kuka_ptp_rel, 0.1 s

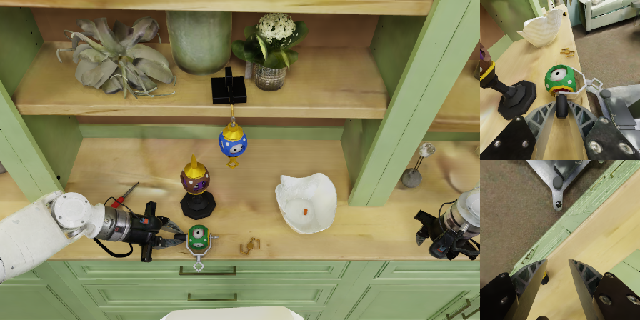R joints 30 -16 -53 -79 -13 -39 53, 424 -503 71, 13 -1 -99, 71 70 9, 38. L joints 14 -36 19 -72 -43 -20 -44, 482 129 30, 16 -76 -63, -97 1 -26, 17. Camera 2 2 909, 65 -4 -76, -3 -100 2

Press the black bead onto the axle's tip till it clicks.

R: PTP_REL {A1 -0.61, A2 -0.66, A3 0.05, A4 2.01, A5 -3.59, A6 -3.29, A7 -3.28}
R: GRIP(38.7)
L: GRIP(3.2)
